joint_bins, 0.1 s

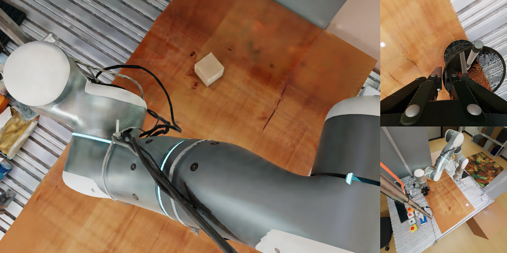R joints 8 -31 7 102 -7 43 -41, 642 53 113, 2 -2 -100, 87 -50 3, 4. Camera 350 87 1069, 10 -15 -98, -84 -55 0

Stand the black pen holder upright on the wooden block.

128 128 128 128 128 128 128 0
